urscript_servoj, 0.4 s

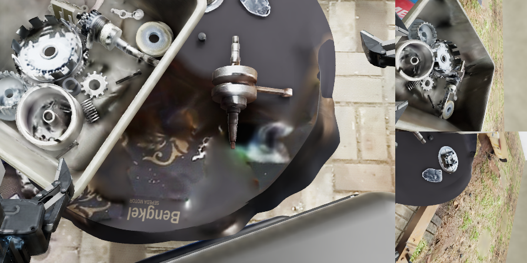R joints 21 -9 -23 -153 14 73 50, 360 -325 180, 79 21 -57, 27 -96 1, 107. L joints 46 25 11 -159 25 51 1, 312 209 154, 82 -26 -51, -32 -95 -3, 79. Camera 157 22 797, 20 -7 -98, -31 -95 0
servoj([0.3710, -0.1637, -0.3949, -2.6705, 0.2505, 1.2657, 0.8725]) # right
rq_move(0) # right
servoj([0.8012, 0.4299, 0.1903, -2.7697, 0.4431, 0.8854, 0.0169]) # left
rq_move(65) # left

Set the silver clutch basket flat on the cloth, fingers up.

servoj([0.3348, 0.5276, 0.1194, -2.6680, 0.6360, 1.2986, 0.0103]) # left
rq_move(113) # left
